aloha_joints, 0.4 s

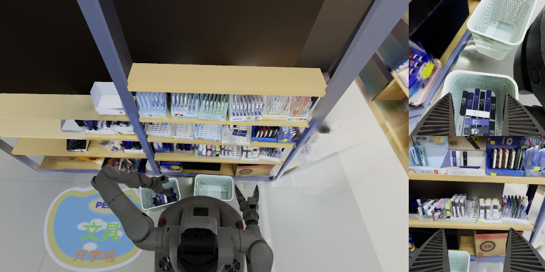R joints -128 3 9 -164 4 -17 5, 338 -270 539, 93 -2 -37, -1 -100 4, 116. L joints -53 48 169 -99 -69 -6 -6, 418 244 246, 19 -37 -91, -92 -39 -3, 99. Camera -109 -12 1783, 54 0 -84, 2 -100 1
[-0.919, 0.839, 2.953, -1.726, -1.198, -0.100, -0.103, 0.82, -2.237, 0.056, 0.155, -2.857, 0.070, -0.291, 0.092, 0.97]

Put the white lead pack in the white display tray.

[-0.704, 0.887, 2.790, -1.508, -1.064, -0.108, -0.236, 0.84, -2.237, 0.056, 0.155, -2.857, 0.070, -0.291, 0.092, 0.97]
